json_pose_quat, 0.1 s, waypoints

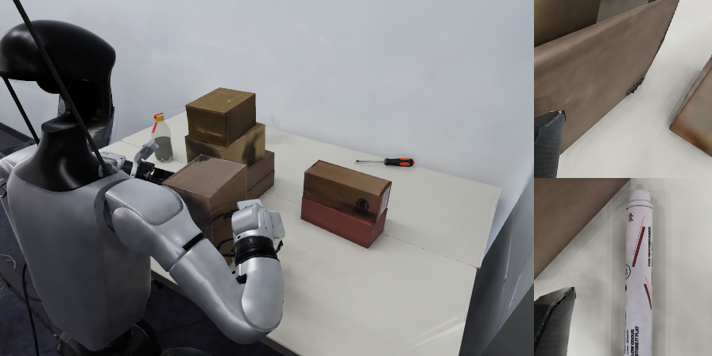R 224 -156 54, 37 44 -81, 77 -64 0, 63. L 294 115 98, 51 -80 -30, -77 -59 26, 67. Camera -273 -499 595, 73 46 -51, 53 -85 1
{"right": {"position": [0.224, -0.156, 0.054], "rotation": [0.128, -0.862, -0.404, -0.277], "gripper": 0.063}, "left": {"position": [0.294, 0.115, 0.098], "rotation": [0.351, 0.754, -0.288, 0.474], "gripper": 0.067}}

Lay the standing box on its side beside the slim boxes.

{"right": {"position": [0.229, -0.153, 0.060], "rotation": [0.154, -0.848, -0.437, -0.258], "gripper": 0.066}, "left": {"position": [0.284, 0.112, 0.102], "rotation": [0.374, 0.743, -0.300, 0.467], "gripper": 0.066}}
